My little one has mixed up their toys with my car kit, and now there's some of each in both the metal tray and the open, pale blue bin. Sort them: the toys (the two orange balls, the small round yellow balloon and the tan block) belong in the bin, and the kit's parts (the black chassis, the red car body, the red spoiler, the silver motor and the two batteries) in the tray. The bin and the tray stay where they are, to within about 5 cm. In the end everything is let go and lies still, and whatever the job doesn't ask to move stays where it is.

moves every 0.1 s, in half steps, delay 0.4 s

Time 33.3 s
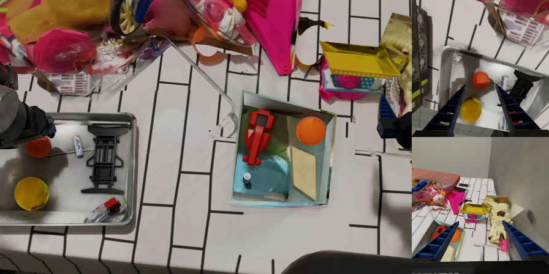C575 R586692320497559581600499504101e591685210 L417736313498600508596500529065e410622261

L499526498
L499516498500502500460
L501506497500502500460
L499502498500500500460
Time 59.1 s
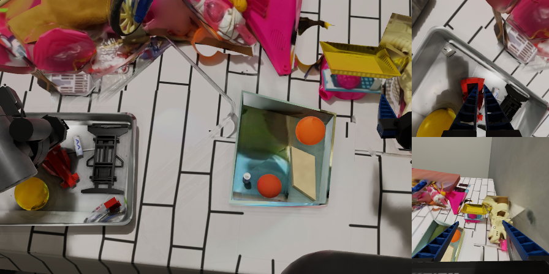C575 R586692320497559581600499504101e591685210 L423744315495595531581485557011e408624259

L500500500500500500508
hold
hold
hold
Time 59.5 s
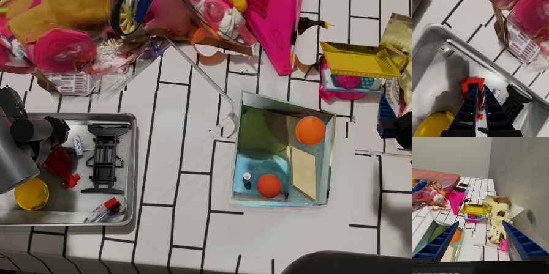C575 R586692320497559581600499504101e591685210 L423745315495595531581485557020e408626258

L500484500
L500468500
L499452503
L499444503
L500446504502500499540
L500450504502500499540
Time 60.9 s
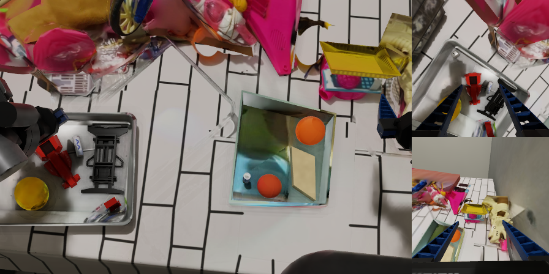C575 R586692320497559581600499504101e591685210 L423731315495595531581486557081e405616254

L496498491498504501500e498494497
L483494463493514507500e495478489
L467488426486524511500e491460475
L462482401483528511500e488452463
L469484392482524509500e486454456
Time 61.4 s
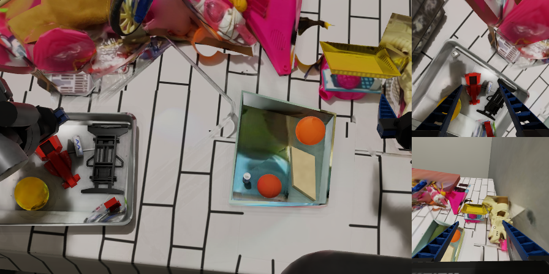C575 R586692320497559581600499504101e591685210 L423731315495595531582486556081e405614253

L483488404483520504500e489466460
L494492435490512499500e493478471
L497496473e497490488
L498500494
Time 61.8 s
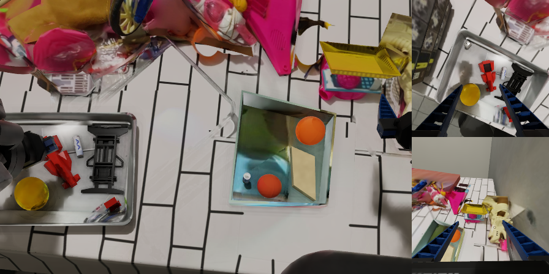C575 R586692320497559581600499504101e591685210 L418728299493597522591497542081e404608249

hold
hold
hold
L498512497
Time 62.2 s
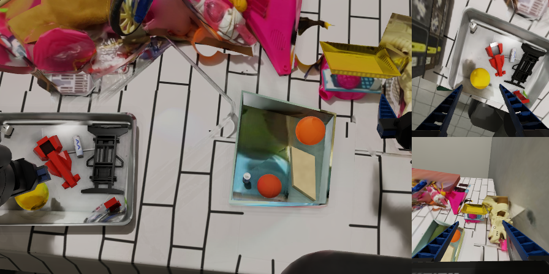C575 R586692320497559581600499504101e591685210 L416727289494598517594500535081e402605244

L496524498
L498530497
L498530497
L499530498
L499530498
L499530498e497532502
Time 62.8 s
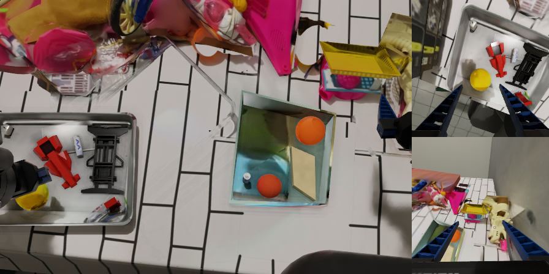C575 R586692320497559581600499504101e591685210 L416731288494598517594500535081e402606246

L501530497e493534497
L500524496
L500524496
L500528500
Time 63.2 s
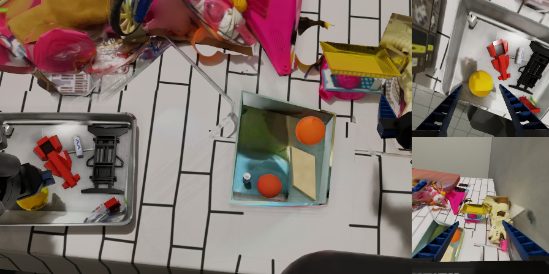C575 R586692320497559581600499504101e591685210 L416737289494598517594500535081e403610249

L501520502
L500508500498500501460e496514493
L500502500500500500460e495510492
L501502497500500500460
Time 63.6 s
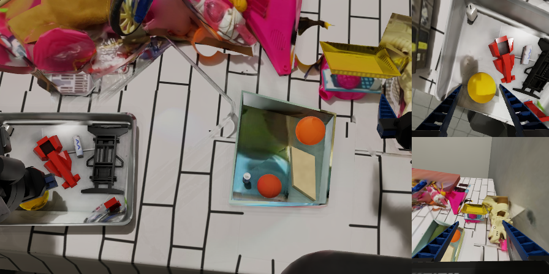C575 R586692320497559581600499504101e591685210 L416742288494598517594500535081e403615249

L497500499500500500460
L499500498500500500460
L500500500500500500460
L500482500
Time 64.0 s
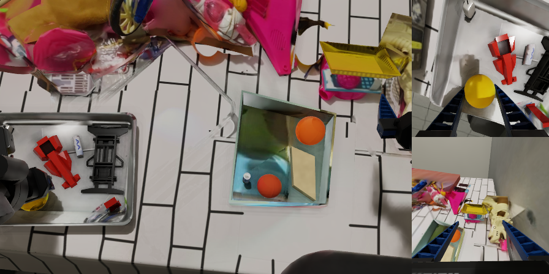C575 R586692320497559581600499504101e591685210 L416743288494598517594500535058e402617249

L500464500
L500442504
L503428505
L502434506
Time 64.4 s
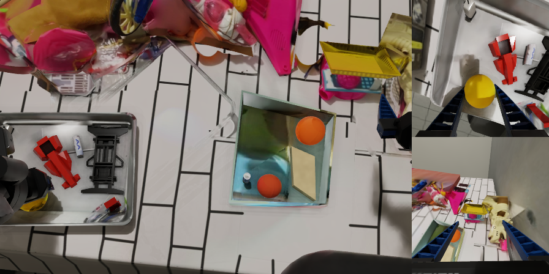C575 R586692320497559581600499504101e591685210 L416742288494599516594500534058e402615248

L503448505
L502472503
L503490505
hold
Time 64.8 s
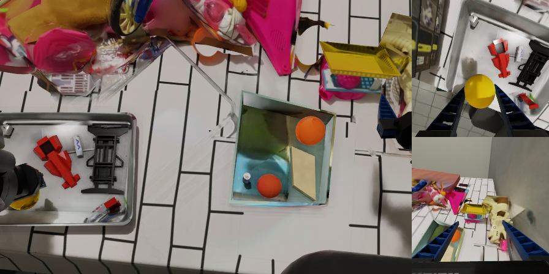C575 R586692320497559581600499504101e591685210 L415731288494599516594500534058e401609244

hold
L509500506500502500490e500502504
L527504520502510499490e505512518
L554512544502522496490e509524537
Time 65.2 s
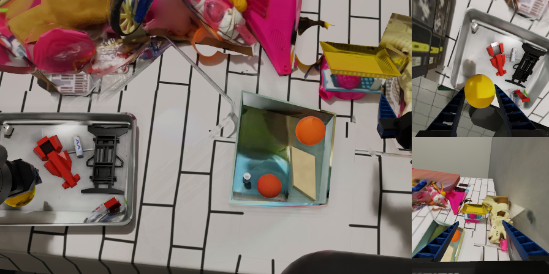C575 R586692320497559581600499504101e591685210 L415726288494598516594500535058e401606242

L579516564502534496490e517534556
L605514578502540496490e526540571
L630510585504548495490e540544581
L654506589506554494490e553544587
L674500583507556493490e568542592
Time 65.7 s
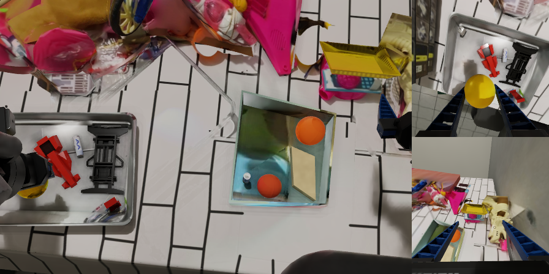C575 R586692320497559581600499504101e591685210 L425728295498598518598499520058e404610248

L688490574507560493490e582536590
L697484559508562495490e594532584
L699476544509560496490e603526576
L696472524509560496490e609520566
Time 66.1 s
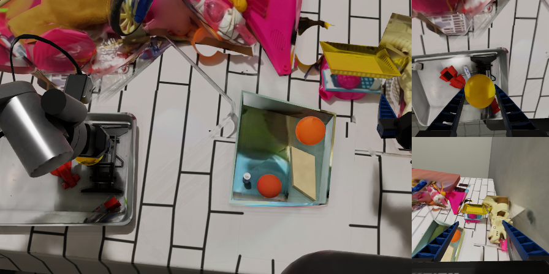C575 R586692320497559581600499504101e591685210 L455730312508598520598495482058e414619265

L686470509511556498490e609512551
L667470493509550499490e604508540
L644472484507544500490e594504528
L616476480504536500490e578502519
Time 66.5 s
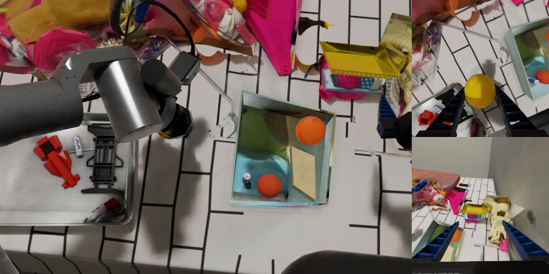C575 R586692320497559581600499504101e591685210 L495726321520596519580495440058e433624280

L587482480504526500490e559500510
L549490488503514501490e534500505
L519496497502506499490e513500501
L504498502
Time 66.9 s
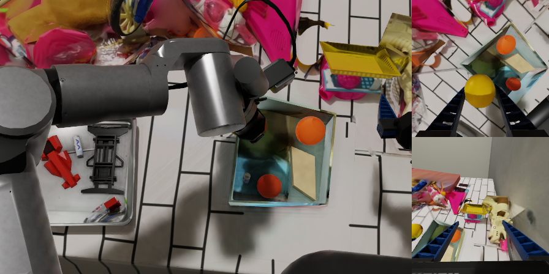C575 R586692320497559581600499504101e591685210 L523721319525595517559499419058e450626287

hold
hold
hold
L502512499
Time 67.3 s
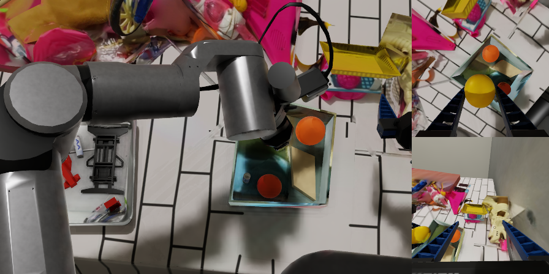C575 R586692320497559581600499504101e591685210 L532719317527595516551500414058e457626288

L502524499
L499532498
L499532498
L500526500
L502526499
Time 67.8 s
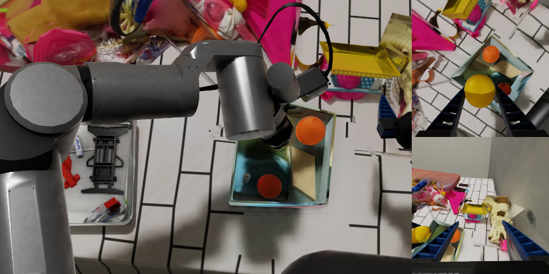C575 R586692320497559581600499504101e591685210 L532721317527595516551500414058e457627288

L502528499
L499530498
L500530500
L500526500
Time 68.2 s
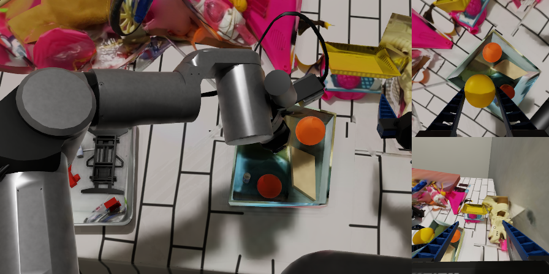C575 R586692320497559581600499504101e591685210 L532726317527595516551500414058e459630288

L501526497
L500528500
L499532498
L499532498
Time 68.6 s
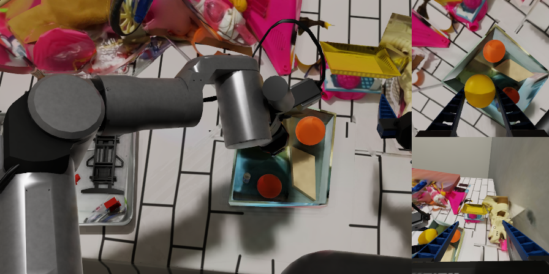C575 R586692320497559581600499504101e591685210 L532732317527595516551500414058e460634287

L501526497
L502520499
L500516500
L500514500
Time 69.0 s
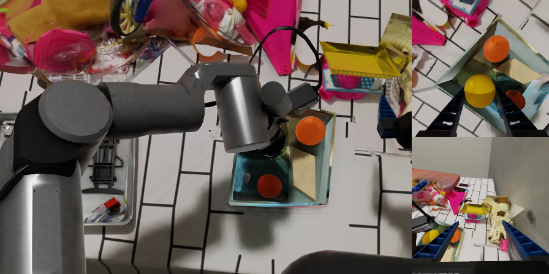C575 R586692320497559581600499504101e591685210 L531738317527595516551500414058e461637287

L502510499
L502506499500500500518
L500504500500500500518
L500502500500500500515
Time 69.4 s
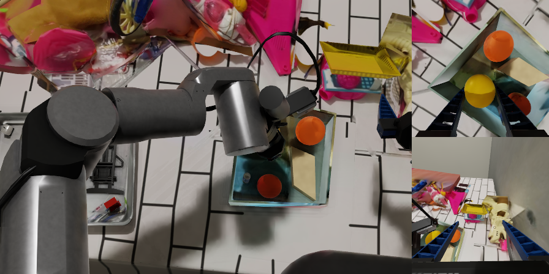C575 R586692320497559581600499504101e591685210 L531741317527595516551500414058e462639286

hold
hold
hold
hold
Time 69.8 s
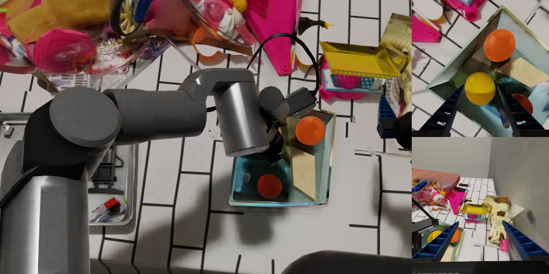C575 R586692320497559581600499504101e591685210 L531741317527595516551500414075e462640286

L500482500
L500464500
L500442504
L501430502
L502440503500500500460
L501458502500502500460
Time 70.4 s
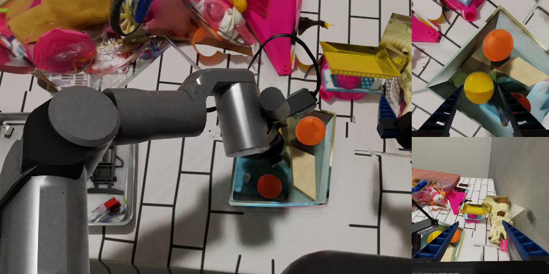C575 R586692320497559581600499504101e591685210 L532739316527595516551500414075e461637286

L498466501500500500466
L500464500500500500484
L501476502500500500494
L501490502
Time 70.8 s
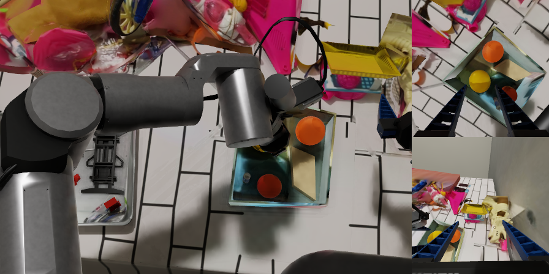C575 R586692320497559581600499504101e591685210 L532728317527595516550500414042e459631288

hold
hold
L496504493500508500500e496496500
L488516474503526498500e483492499
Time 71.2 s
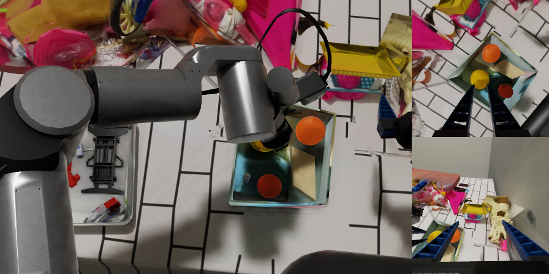C575 R586692320497559581600499504101e591685210 L532723317527595516550500414027e458628288

L474530448504546495500e467488497
L461538425503556493500e456484495
L455536415501552490500e455482493
L458526420500544488500e460484493
L469514448498526494500e472490494
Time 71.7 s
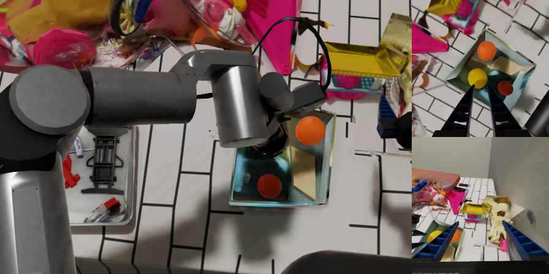C575 R586692320497559581600499504101e591685210 L531725313531594513537501407027e456627288

L488506477499510498500e491496497
L498500494
hold
hold
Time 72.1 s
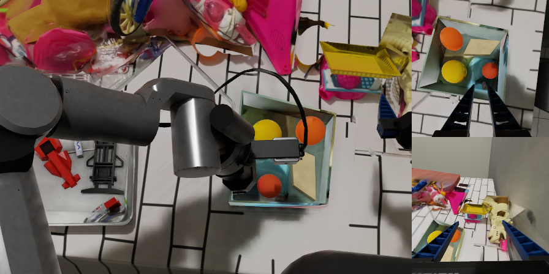C575 R586692320497559581600499504101e591685210 L523731297540592502503500400027e448624287

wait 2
L500512500
L500524500
L500532500e490544492
L500532500e485550488
L502524499
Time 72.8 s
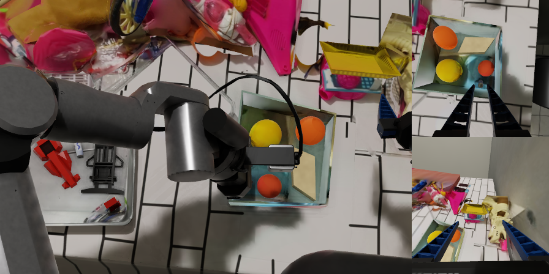C575 R586692320497559581600499504101e591685210 L522732296541591500500500400027e447625286

L502524499
L502526499
L501524497e494534490
L499514498500500500473e492526491
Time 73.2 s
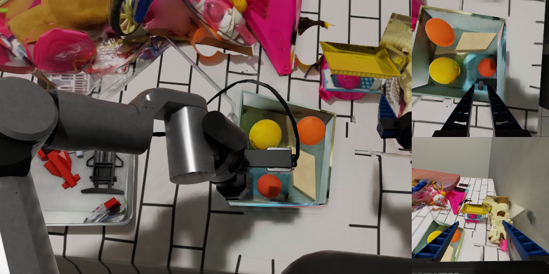C575 R586692320497559581600499504101e591685210 L522738296541591500500500400027e446632285

L503504501499498498473
L502500503500498500487
L501500502500498500487
L501502502500500500487
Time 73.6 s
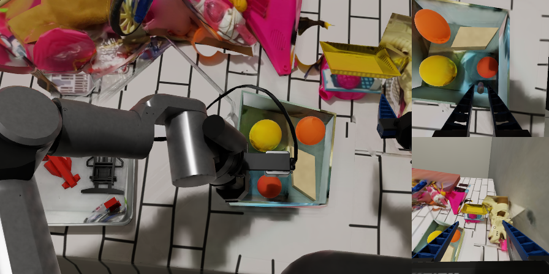C575 R586692320497559581600499504101e591685210 L522742296541591500500500400020e446636284

L500482500
L500464500
L501438502
L501422502
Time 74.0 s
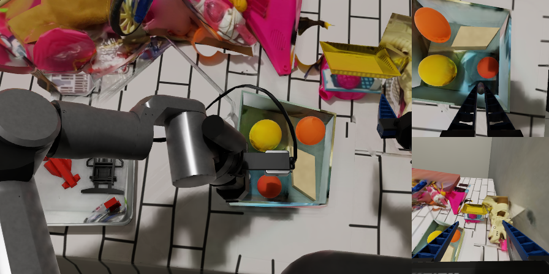C575 R586692320497559581600499504101e591685210 L522742296541591500501500400013e445635284

L503428505
L500442504
L498470501
L501490502
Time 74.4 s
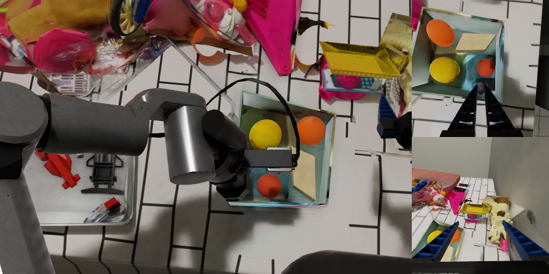C575 R586692320497559581600499504101e591685210 L522731295541591500501499400013e443630284

hold
hold
L493502500499498498490e491502497
L474504505498490497490e471504488
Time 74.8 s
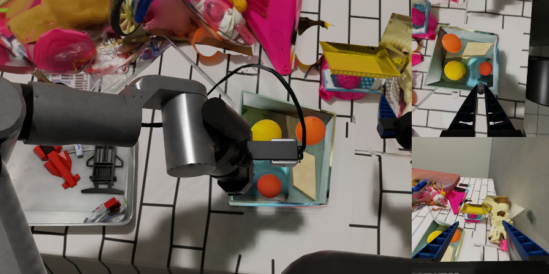C575 R586692320497559581600499504101e591685210 L522724296541591500501500400013e441625284

L446510508496480493490e442508473
L418514510494472490490e420508456
L389518505492466491490e403504438
L367518500493460493490e397498421
L349518490494456494490e398486408
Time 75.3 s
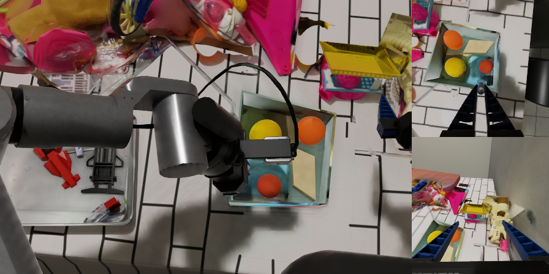C575 R586692320497559581600499504101e591685210 L517725297544590502508498400013e434625280

L335514480496456498490e408470397
L329506470498458504490e422456393
L329498460500462507490e440444396
L342490454502466511490e457436404
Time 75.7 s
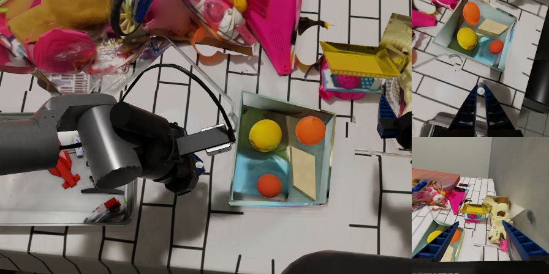C575 R586692320497559581600499504101e591685210 L495727298547588509531493405013e417625269

L359486450500470512490e474436419
L387482456500480512490e488442437
L415482464499484510490e495452456
L453488478502490506490e500470474
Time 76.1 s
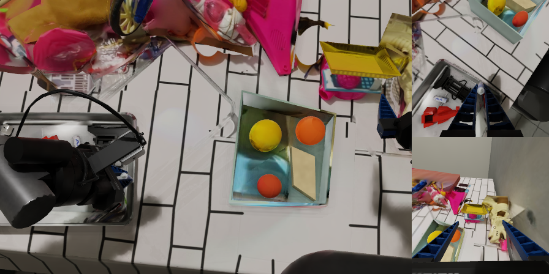C575 R586692320497559581600499504101e591685210 L456727291539589524560495420013e402614247

L482496490e501488490
L497500495
hold
hold
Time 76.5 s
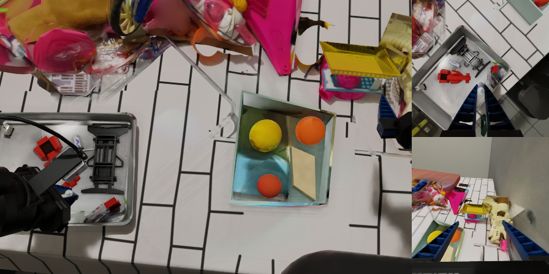C575 R586692320497559581600499504101e591685210 L439724284530591528568500427013e400605236

hold
L500510500
L500524500
L499532498
L499530498
L499528498
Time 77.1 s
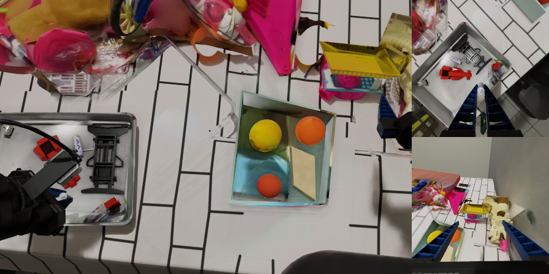C575 R586692320497559581600499504101e591685210 L438724284529591529569501428013e399605236

L500522500
L500520500
L500518500
L500518500
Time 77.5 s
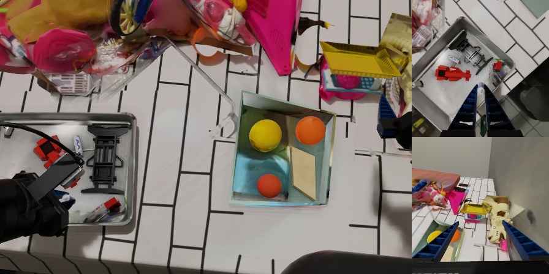C575 R586692320497559581600499504101e591685210 L438730283529591529569501428013e399609237

L501518502
L501516502
L500514500
L500514500
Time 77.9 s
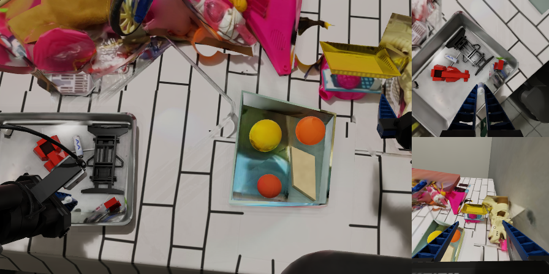C575 R586692320497559581600499504101e591685210 L438734283529591529569501428013e399612239

L500512500
L500510500
L500510500
L501512502
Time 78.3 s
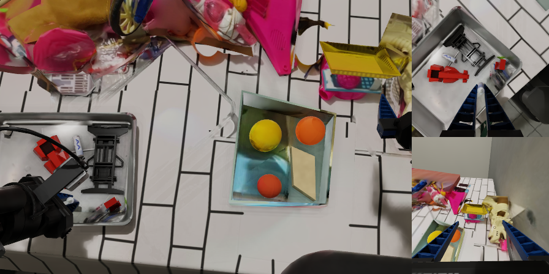C575 R586692320497559581600499504101e591685210 L438736283529591529569501428013e399614239

L501512502
L498508501
L498508501
L500510500
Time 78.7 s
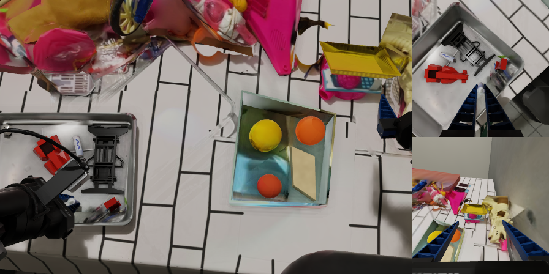C575 R586692320497559581600499504101e591685210 L438739283529591529569501428013e399616239

L502510499
L500508500
L498508501
L498510501
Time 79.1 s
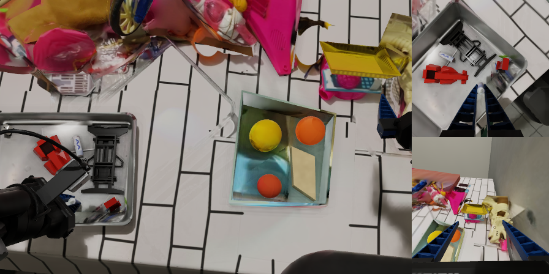C575 R586692320497559581600499504101e591685210 L438740283529591529569501427013e399618240

L500506500
L500504500
hold
hold
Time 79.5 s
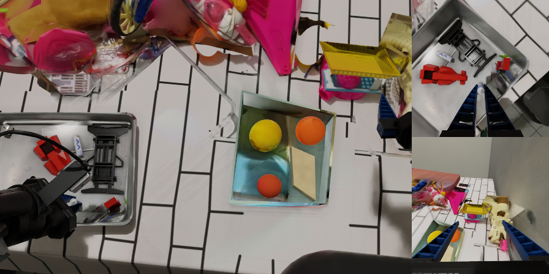C575 R586692320497559581600499504101e591685210 L438742283529591529569501428013e399619240

L500502500499502498514
L499502498499502498510
L498486501498500501507
L500472500
L501448502
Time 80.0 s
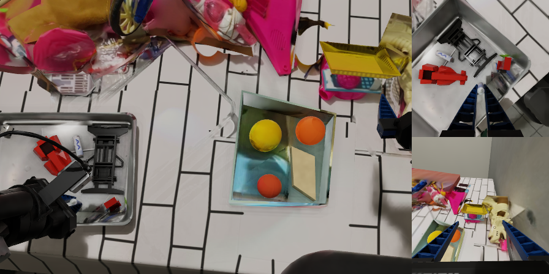C575 R586692320497559581600499504101e591685210 L438742283530591528568500427015e399619240

L497434499
L498418501502500499540
L498410501502498499540
L499422503500498500540
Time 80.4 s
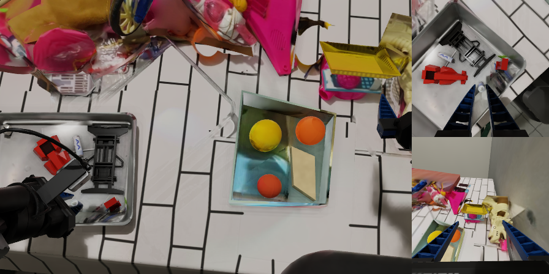C575 R586692320497559581600499504101e591685210 L438738283530591527568500427023e399615240

L500436504502498499540
L502464503501498497533
L499488503499498498516
hold
